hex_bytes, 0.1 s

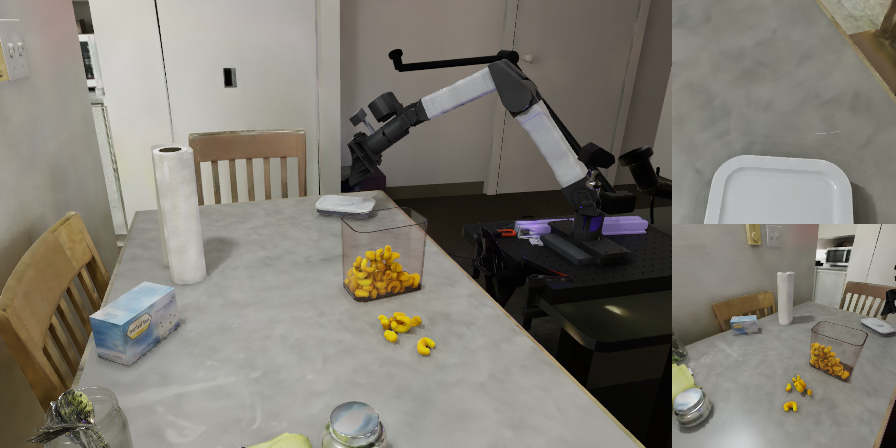R 50 414 1365, -77 61 16, 20 0 98, 73. Camera 519, 0 37 93, 100 1 0

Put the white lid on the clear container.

8148088977FD8357ED002
